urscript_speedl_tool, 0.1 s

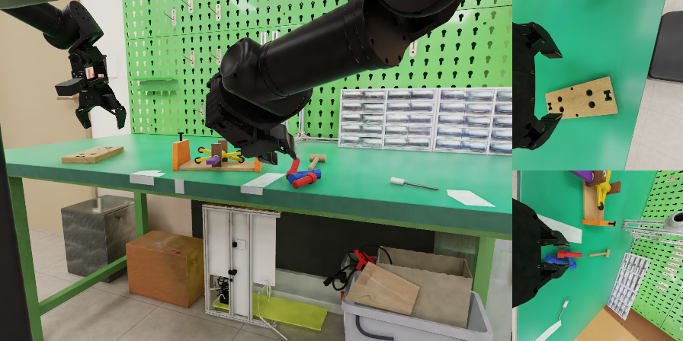R 58 110 728, 50 49 72, 87 -32 -39, 39. L -469 87 1078, 5 97 23, -98 0 20, 108. Camera 172, 0 19 98, 100 0 0

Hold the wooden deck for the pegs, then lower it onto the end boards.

speedl(in_tool([0.000, 0.000, 0.000, 0.00, 0.00, 0.00]), a=5) # right
rq_move(160) # right
speedl(in_tool([-0.012, 0.091, 0.068, -0.07, -0.01, -0.37]), a=5) # left
rq_move(0) # left
